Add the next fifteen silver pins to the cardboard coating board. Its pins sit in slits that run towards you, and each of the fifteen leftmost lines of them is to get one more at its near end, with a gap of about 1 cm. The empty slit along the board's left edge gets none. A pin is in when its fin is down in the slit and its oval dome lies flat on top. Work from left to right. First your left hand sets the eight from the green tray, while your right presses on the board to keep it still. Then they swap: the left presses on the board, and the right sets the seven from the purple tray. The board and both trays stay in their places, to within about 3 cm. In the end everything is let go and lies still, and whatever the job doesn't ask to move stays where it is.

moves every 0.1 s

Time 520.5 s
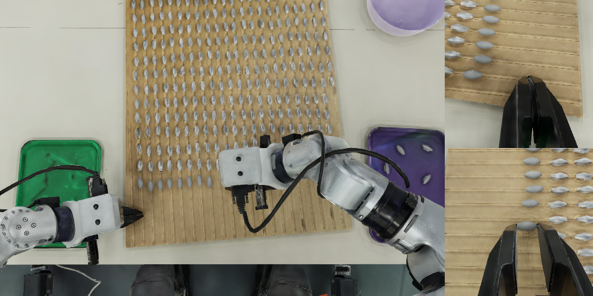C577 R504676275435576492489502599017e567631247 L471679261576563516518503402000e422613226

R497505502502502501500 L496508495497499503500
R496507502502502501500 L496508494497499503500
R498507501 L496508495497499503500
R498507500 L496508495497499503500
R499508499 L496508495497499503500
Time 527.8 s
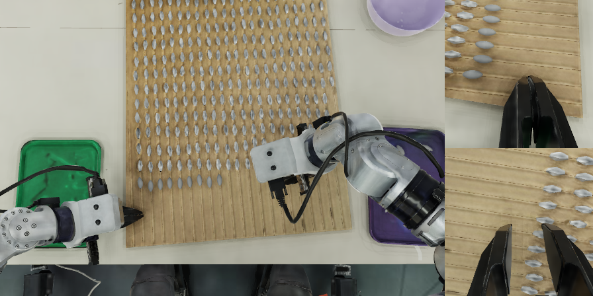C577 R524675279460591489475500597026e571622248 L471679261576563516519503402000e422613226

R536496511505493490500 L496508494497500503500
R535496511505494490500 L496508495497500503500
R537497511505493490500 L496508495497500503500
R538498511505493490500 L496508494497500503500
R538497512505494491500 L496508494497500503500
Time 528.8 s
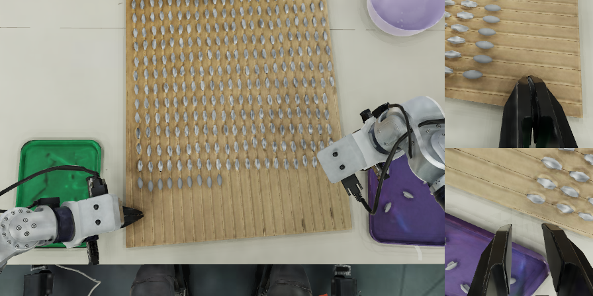C577 R555675285490599495456500590026e575616244 L471679261576563516519503402000e422613226

R535498510506494491500 L496508494497500503500
R533498510506494491500 L496508494497500503500
R531498510507494491500 L496508495497500503500
R531499509507494491500 L496508495497500503500
R521498507505496494500 L496508494497500503500
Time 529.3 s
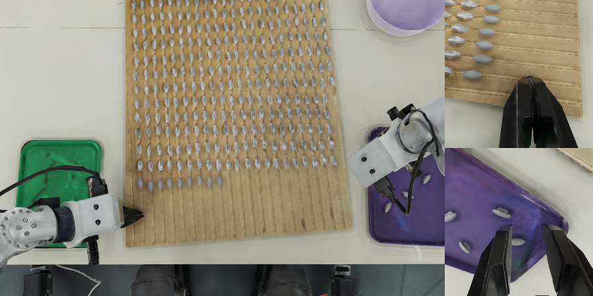C577 R568676288503600502447500585026e576615243 L471679261576563516519503402000e422613226

R517500506504497494500 L496508494497500503500
R516501505504498494500 L496508494497500503500
R516501505505497494500 L496508495497500503500
R515500504504498495500 L496508495497500503500
R513500503503498496500 L496508494497500503500
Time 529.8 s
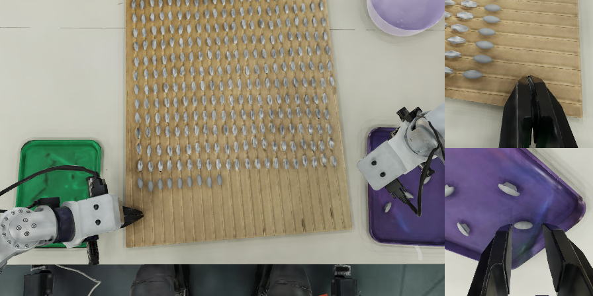C577 R573677289511599507443500582026e577615243 L471679261576563516519503402000e422613226

R511500503503498497500 L496508494497500503500
R509502503502499498500 L496508495497500503500
R507504502 L496508495497500503500
R504505502 L496508495497500503500
R503503501 L496508494497500503500
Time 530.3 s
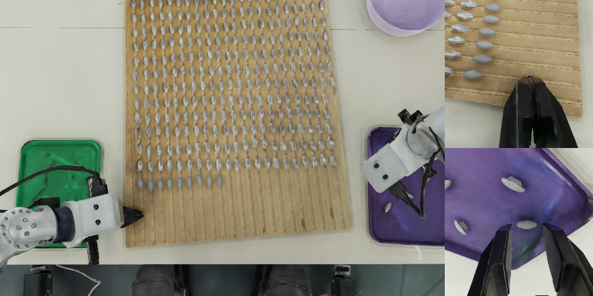C577 R575678289512599509441500581026e577615243 L471679261576563516519503402000e422613226

R502500501 L496508494497500503500
R503499501 L496508494497500503500
R503498501 L496508494497500503500
R504498501 L496508495497500503500
R503498501 L496508494497500503500
R503498501 L496508494497500503500
R503498501 L496508495497500503500
R503498501 L496508494497500503500
R503498501 L496508494497500503500
R503498501 L496508494497500503500
R503498501 L496508495497500503500
R504498501 L496508495497500503500
R502499501 L496508494497500503500
R502499501 L496508495497500503500
R502500502 L496508495497500503500
R502501503501501499500 L496508495497500503500
R502504502 L496508494497500503500
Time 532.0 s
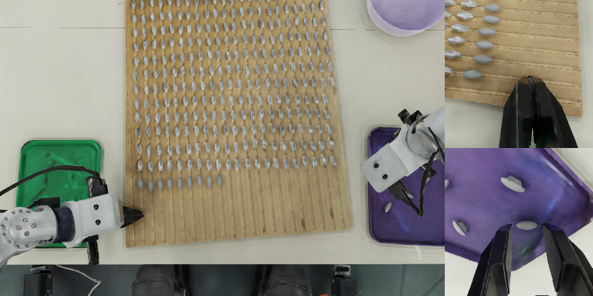C577 R575679290513599509442500581026e576616243 L471679261576563516519503402000e422613226

R502506502 L496508494497500503500
R502504501 L496508495497500503500
R502502501 L496508495497500503500
L496508494497500503500
L496508494497500503500
L496508495497500503500
L496508494497500503500
L496508494497500503500
L496508495497500503500
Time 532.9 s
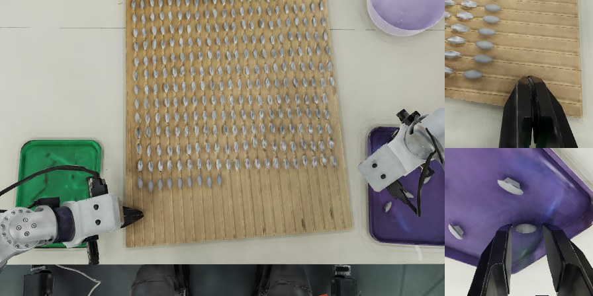C577 R575680290513599510442500582026e576616243 L471679261576563516519503402000e422613226

L496508495497500503500
L496508494497500503500
L496508494497500503500
L496508494497500503500
L496508494497500503500
L496508494497500503500
R501500499500500500485 L496508495497500503500
R501500500500500500485 L496508495497500503500
R501500499499500500491 L496508495497500503500
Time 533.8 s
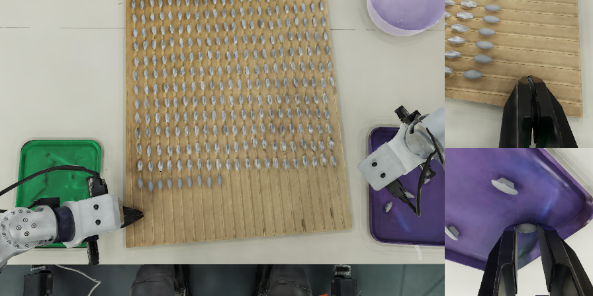C577 R575680291512599511442498581017e576616243 L471679261576563516519503402000e422613226

R501500498499500500494 L496508494497500503500
R501500498499501500494 L496508494497500503500
R501500498499501500494 L496508495497500503500
R501494498499501500504 L496508494497500503500
R500487498 L496508495497500503500
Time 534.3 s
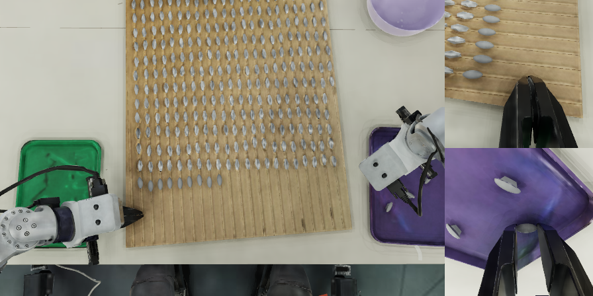C577 R576680290514599509443500582017e576616243 L471679261576563516519503402000e422613226

R487484497497503505500 L496508494497500503500
R471482498495506512500 L496508494497500503500
R459485497494509517500 L496508494497500503500
R453488496493510518500 L496508494497500503500
R462490498496507514500 L496508494497500503500
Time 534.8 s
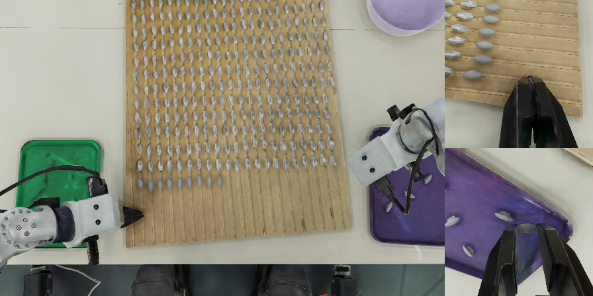C577 R566676287501600498452502588017e576616244 L471679261576563516519503402000e422613226

R461491498497506513500 L496508495497500503500
R459490497497506513500 L496508495497500503500
R458491497497506513500 L496508494497500503500
R456492495497506514500 L496508495497500503500
R455492495497507514500 L496508494497500503500
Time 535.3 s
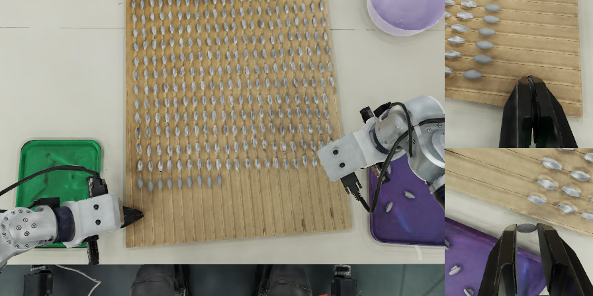C577 R552675284485599492461502592017e575617245 L471679261576563516519503402000e422613226

R455492495497507514500 L496508494497500503500
R454492495497507514500 L496508494497500503500
R453492494498507514500 L496508495497500503500
R455492494498506514500 L496508495497500503500
R455492494498507515500 L496508495497500503500
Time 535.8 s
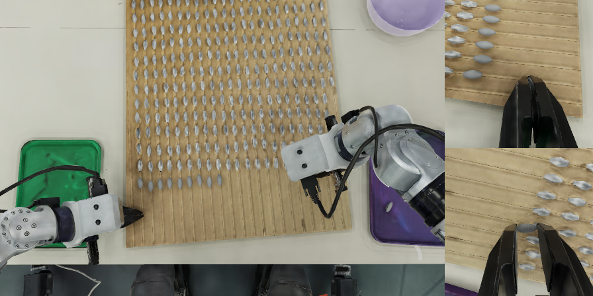C577 R535675280468594488471502596017e573619246 L471679261576563516519503402000e422613226

R454493494498507516500 L496508494497500503500
R457492495498506514500 L496508494497500503500
R459492495499506514500 L496508495497500503500
R461492496499507514500 L496508494497500503500
R464492495499506514500 L496508494497500503500
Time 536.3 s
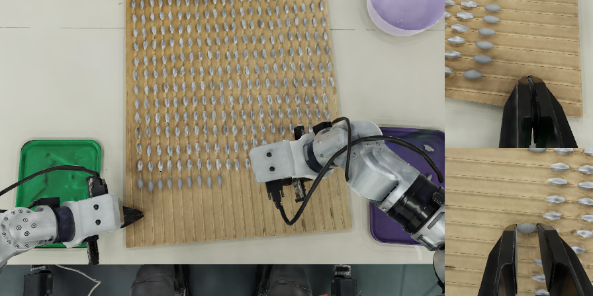C577 R519676277450586489482502598017e571624247 L471679261576563516519503402000e422613226

R475490499501503510500 L496508495497500503500
R479491499501503510500 L496508495497500503500
R480492499501503510500 L496508494497500503500
R478492498501503511500 L496508494497500503500
R480491500501503509500 L496508494497500503500
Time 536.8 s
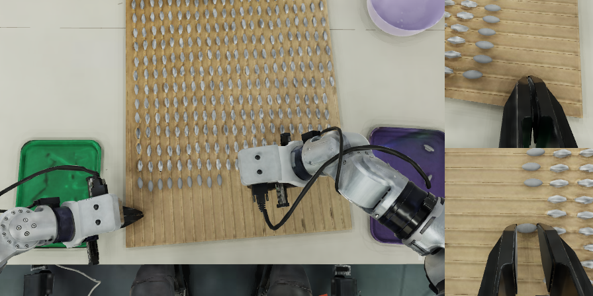C577 R512676276441580491488502599017e570627246 L471679261576563516519503402000e422613226

R483491500501502508500 L496508495497500503500
R485491500501501507500 L496508495497500503500
R488494500502500506500 L496508494497500503500
R488496501502499505500 L496508494497500503500
R489497501502499504500 L496508494497500503500
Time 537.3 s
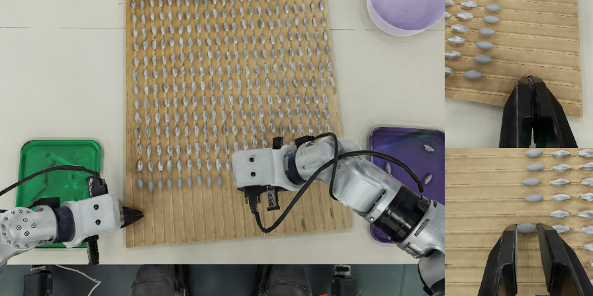C577 R509677275436577493491502600017e569629246 L471679261576563516519503402000e422613226

R492496502502499502500 L496508495497500503500
R495495502 L496508495497500503500
R496494502 L496508494497500503500
R496493502502499502500 L496508494497500503500
R496493502502499502500 L496508494497500503500
R495493502502499502500 L496508494497500503500
R495493502502499502500 L496508495497500503500
R496493502502499502500 L496508495497500503500
R496493502502499502500 L496508494497500503500
R495493502502499502500 L496508494497500503500
R495493502502499502500 L496508495497500503500
R496493502502499502500 L496508494497500503500
R496493502502499502500 L496508495497500503500
R493495501503499502500 L496508495497500503500
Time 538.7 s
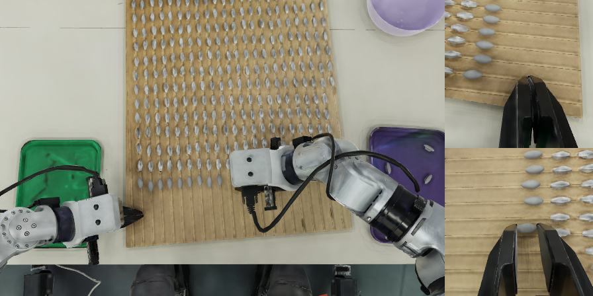C577 R508678275436576493492502600017e569630246 L471679261576563516519503402000e422613226

R492497501505500502500 L496508494497500503500
R491498501505500502500 L496508494497500503500
R492497500504499502500 L496508494497500503500
R493497500502499502500 L496508494497500503500
R494498500 L496508495497500503500
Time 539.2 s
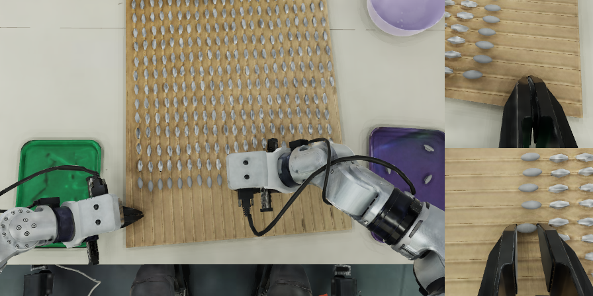C577 R507679275435576496493499600017e569631246 L471679261576563516519503402000e422613226

R494498500 L496508494497500503500
R495499500 L496508494497500503500
R496500499 L496508494497500503500
R496500499 L496508494497500503500
R497500499 L496508495497500503500
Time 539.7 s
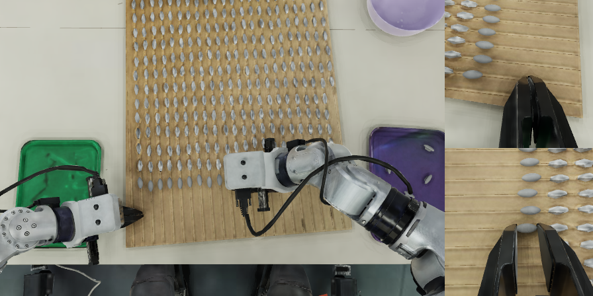C577 R505679275435575496492498600017e568631246 L471679261576563516519503402000e422613226

R498500499 L496508495497500503500
L496508494497500503500
L496508494497500503500
L496508494497500503500
L496508494497500503500
L496508494497500503500
L496508495497500503500
L496508495497500503500
L496508494497500503500
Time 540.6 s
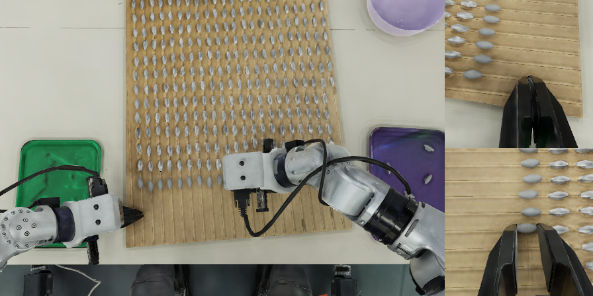C577 R505679275435576496492498600017e568632246 L471679261576563516519503402000e422613226

L496508494497500503500
L496508495497500503500
R499499500501500501514 L496508494497500503500
R499499500501500501509 L496508494497500503500
R500499500500499500505 L496508494497500503500
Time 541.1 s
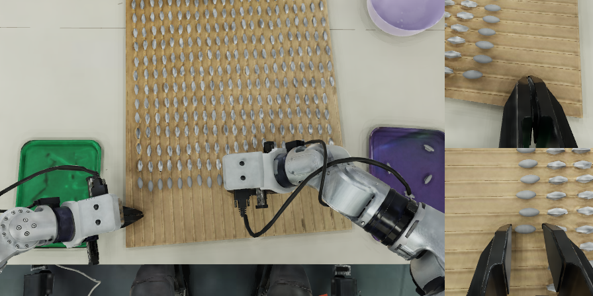C577 R505679276434575498493497600027e568632246 L471679261576563516519503402000e422613226

L496508495497500503500
L496508495497500503500
L496508495497500503500
R499495501 L496508494497500503500
R499490501 L496508494497500503500
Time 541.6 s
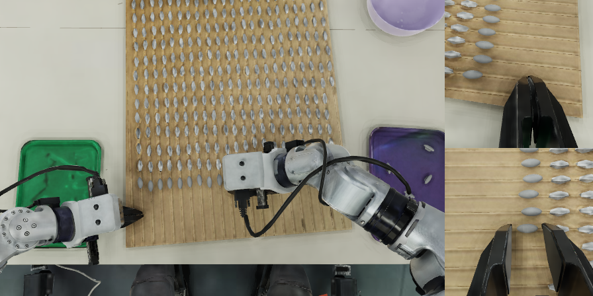C577 R506679275435576496492498600026e569631245 L471679261576563516519503402000e422613226

R510486499500505502500 L496508495497500503500
R519483497500509504500 L496508494497500503500
R527484496500511506500 L496508494497499503500
R529485496501510507500 L496508494497500503500
R519488498502507506500 L496508495497500503500
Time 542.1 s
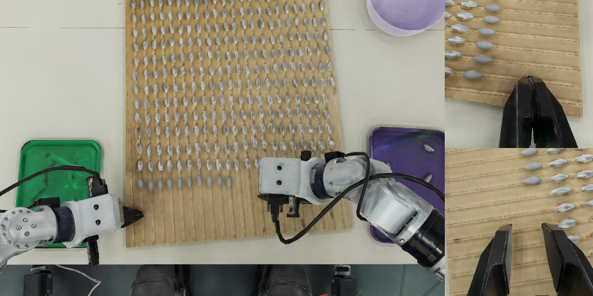C577 R519676273435576504506500600026e577627237 L471679261576563517519503402000e422613226

R519488499503506506500 L496508494497500503500
R524489498502507506500 L496508494497500503500
R527491499502507505500 L496508494497500503500
R525489500502507506500 L496508494497500503500
R529491500503508506500 L496508494497500503500
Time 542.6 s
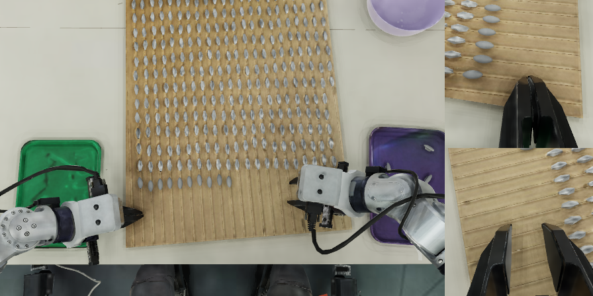C577 R531675271433573511517501599026e583622228 L471679261576563517519503402000e422613226

R532492500502508505500 L496508495497500503500
R531492501503508506500 L496508495497500503500
R533492502503508506500 L496508494497500503500
R533494501503508505500 L496508494497500503500
R534493502504509505500 L496508494497500503500
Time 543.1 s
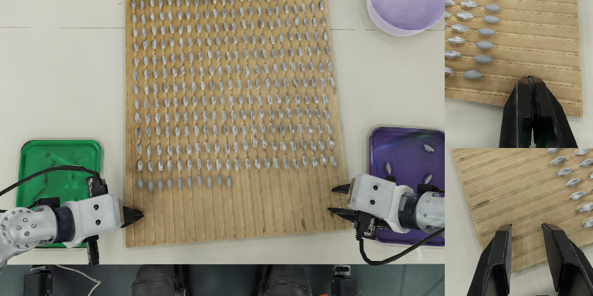C577 R547675268431570519528501596026e586617220 L471679261576563517519503402000e422613226

R537494501503510504500 L496508494497500503500
R533494502503509504500 L496508494497500503500
R531495503503509504500 L496508495497500503500
R530496503503509503500 L496508495497500503500
R529497502503509503500 L496508494497500503500
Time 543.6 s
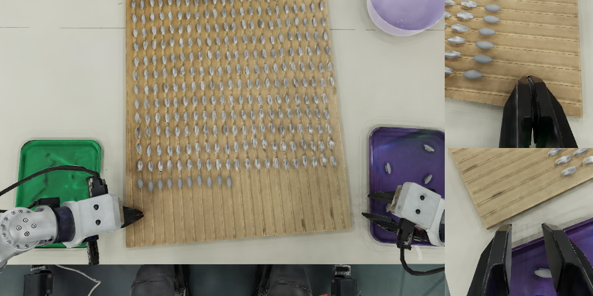C577 R560675267431567528540502592026e586616217 L471679261576563517519503402000e422613226

R519496503503506502500 L496508495497500503500
R516498503503506502500 L496508494497500503500
R515499502502506502500 L496508495497500503500
R516500502502507502500 L496508494497500503500
R514499502502506501500 L496508494497500503500
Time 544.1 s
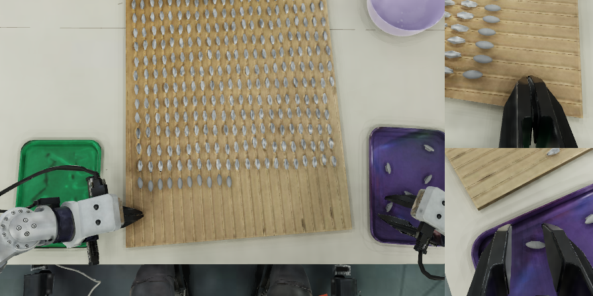C577 R566676266432565534546502589026e586617216 L471679261576563517519503402000e422613226

R513499502502505501500 L496508494497500503500
R512499502502505501500e500506494 L496508495497500503500
R509501502502504501500 L496508494497500503500
R507503503502503500500 L496508494497500503500
R505503503 L496508495497500503500
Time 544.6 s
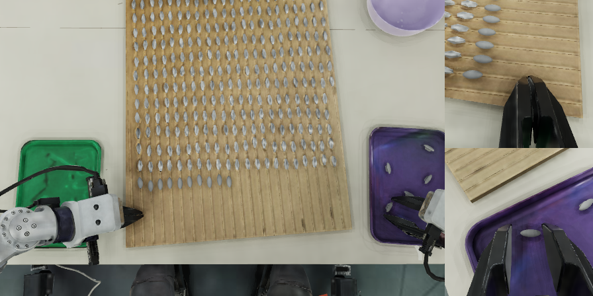C577 R569678266432563537550502587026e586620214 L471679261576563517519503402000e422613226

R504502502 L496508494497500503500
R504499502 L496508494497500503500
R503498502 L496508494497500503500
R503498501 L496508494497500503500
R503498501 L496508494497500503500
R503498501 L496508495497500503500
R504498501 L496508494497500503500
R504498501 L496508494497500503500
R503498501 L496508494497500503500
R502498501 L496508495497500503500
R503498501 L496508495497500503500
R502498501 L496508495497500503500
R502498502 L496508494497500503500
R502498502 L496508494497500503500
R503499503 L496508495497500503500
R503499504502501499500 L496508495497500503500
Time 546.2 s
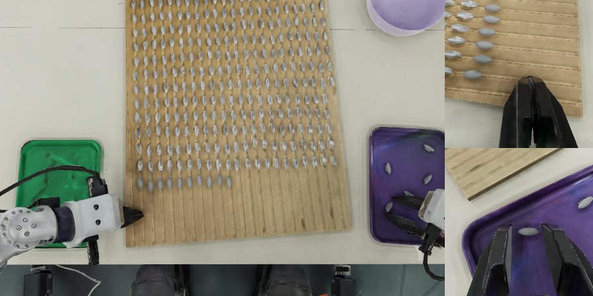C577 R569678267433564538550502587026e586621215 L471679261576563517519503402000e422613226

R503502503 L496508494497500503500
R503506501 L496508494497500503500
R502505501 L496508494497500503500
R502502500 L496508494497500503500
R502500500 L496508495497500503500
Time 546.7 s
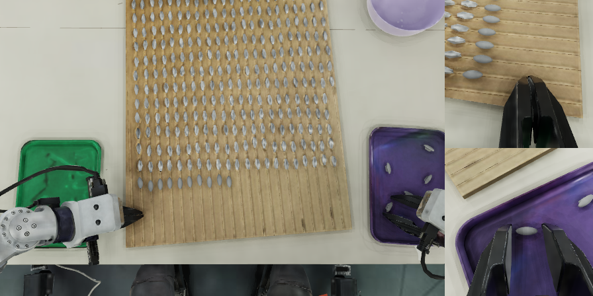C577 R569679267433564538550501587026e586622215 L471679261576563517519503402000e422613226

R502500500 L496508495497500503500
R502500500 L496508494497500503500
R502500500 L496508494497500503500
R502500500 L496508494497500503500
R502500500 L496508494497500503500
L496508494497500503500
L496508494497500503500
L496508495497500503500
L496508495497500503500
L496508494497500503500
L496508494497500503500
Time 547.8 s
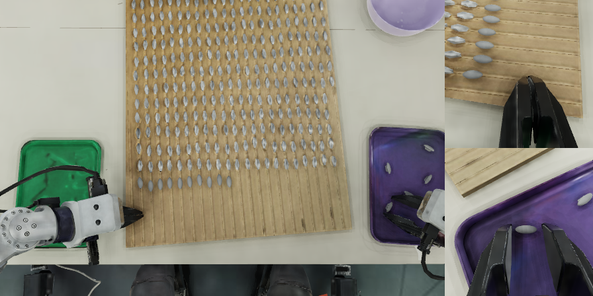C577 R569679267433564538550500587026e586622215 L471679261576563517519503402000e422613226

R501499500500501501485 L496508495497500503500
R501499500500501501485 L496508494497500503500
R500499500500501501491 L496508494497500503500
R500500500500500500494 L496508494497500503500
R499500500500500500494 L496508495497500503500
R499500500500500500494 L496508495497500503500
R499493500500500500504 L496508494497500503500
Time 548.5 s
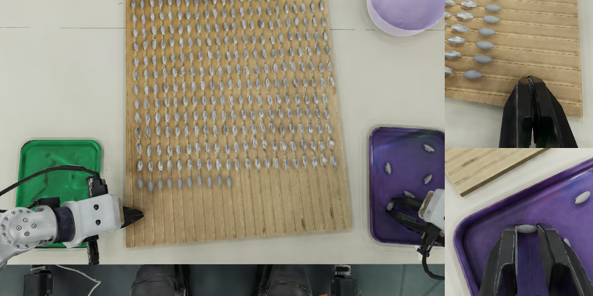C577 R570679267434564539551500586017e586621215 L471679261576563517519503402000e422613226

R500486500 L496508494497500503500
R488483502497495495500 L496508494497500503500
R475484505495491490500 L496508495497500503500
R463490504493488486500 L496508495497500503500
R458498500491488485500 L496508494497500503500
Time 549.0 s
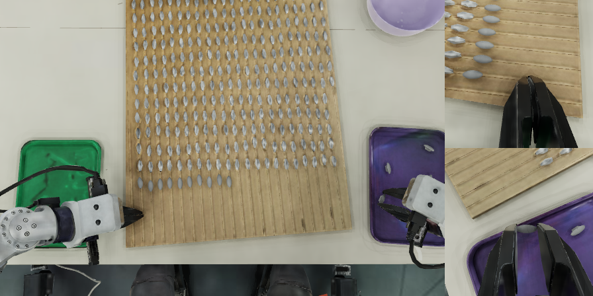C577 R562673269439573530542499591017e586612217 L471679261576563517519503402000e422613226

R469502498493491489500 L496508494497500503500
R471503498494492489500 L496508494497500503500
R469502500495491487500 L496508494497500503500
R467500501496491488500 L496508494497500503500
R468502499495492487500 L496508494497500503500
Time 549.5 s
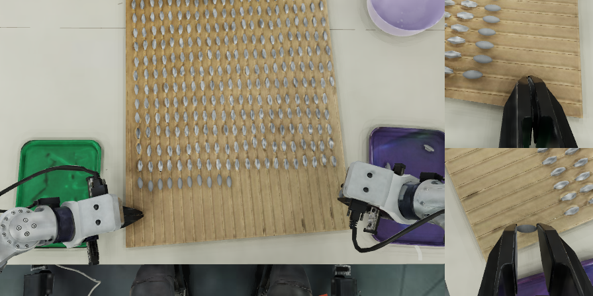C577 R547672271448584517530500595017e585613224 L471679261576563517519503402000e422613226

R467503500495492486500 L496508495497500503500
R466502500496491486500 L496508494497500503500
R469504499496492485500 L496508494497500503500
R469504500497492484500 L496508495497500503500
R470503502498492485500 L496508494497500503500
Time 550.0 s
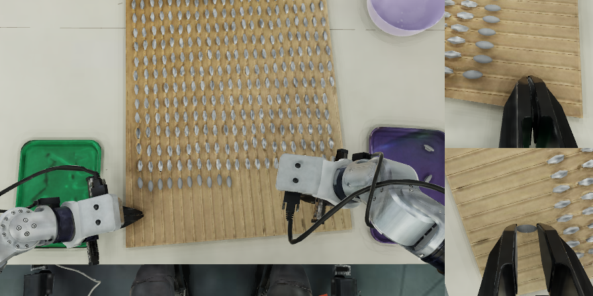C577 R530672272462592506516500599017e577621240 L471679261576563517519503402000e422613226

R471503502499492484500 L496508494497500503500
R469503503499492484500 L496508495497500503500
R472502504500493486500 L496508494497500503500
R476502506501493485500 L496508494497500503500
R476501506501493486500 L496508494497500503500
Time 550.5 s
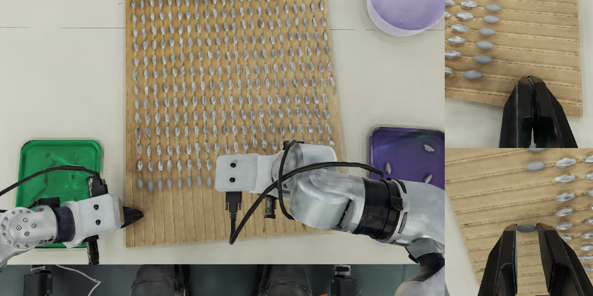C577 R516673273481598500502500600017e560621255 L471679261576563517519503402000e422613226

R475500507502493487500 L496508495497500503500
R481501507502494488500 L496508495497500503500
R484501507503494490500 L496508494497500503500
R486500507503494492500 L496508494497500503500
R487499506503495493500 L496508495497500503500
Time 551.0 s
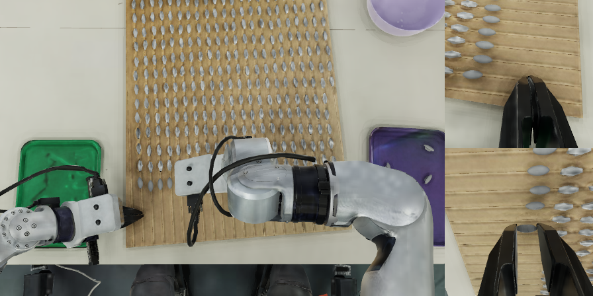C577 R508674274497600499493501600017e545618261 L471679261576563517519503402000e422613226

R489498506503495494500 L496508494497500503500
R491498505503496496500 L496508494497500503500
R496500506503498499500 L496508494497500503500
R499501505503498500500 L496508494497500503500
R501502505503498501500e501496500 L496508495497500503500
